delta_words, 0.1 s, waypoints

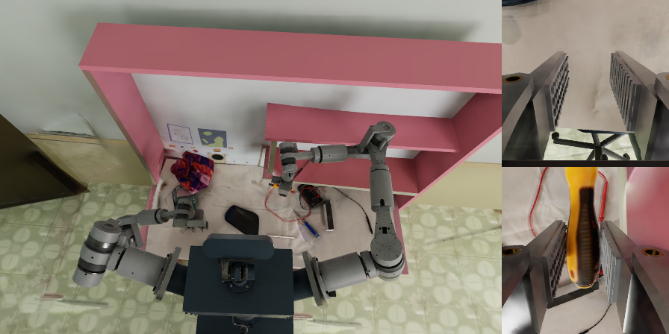R 145 1180 525, 6 97 23, 25 -24 94, 22. L -230 1353 397, 0 100 1, 100 0 2, 29. Camera 1438, 0 89 47, 100 0 0

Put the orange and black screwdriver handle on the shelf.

R right 45 down 3 away 62 cw 1 close 10 L left 1 away 1 tipright 1 open 1
